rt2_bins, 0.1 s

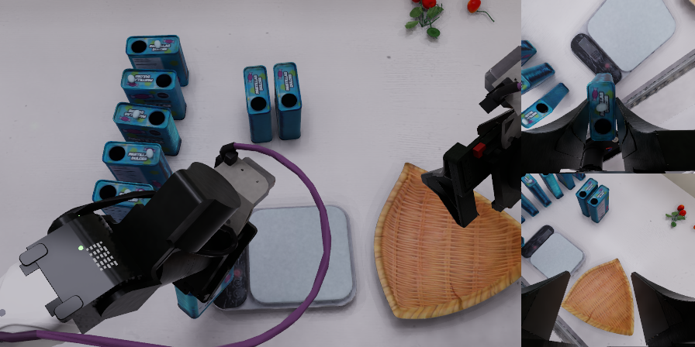R 284 -168 253, 64 59 -49, 67 -74 -1, 88. L 184 108 158, 41 -32 -86, -62 -79 0, 35. Camera 1 13 855, 39 5 -92, 4 -100 -4

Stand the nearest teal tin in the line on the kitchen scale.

0 128 128 128 128 128 128 0 134 115 127 127 126 146 184
